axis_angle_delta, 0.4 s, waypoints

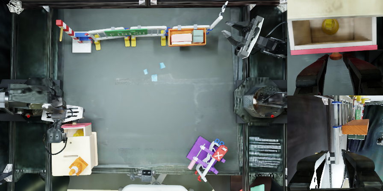R 270 -293 152, 37 93 0, -93 37 0, 25. L -81 305 61, -42 -2 -91, -5 100 0, 24. Camera 8 -8 853, 2 3 -100, 0 -100 -3

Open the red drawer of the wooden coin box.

right position: 0.0 0.0 0.0; gripper: 2.6
left position: 3.4 0.1 -0.3; rotation: 0.89 0.02 0.46 1.1; gripper: 0.0
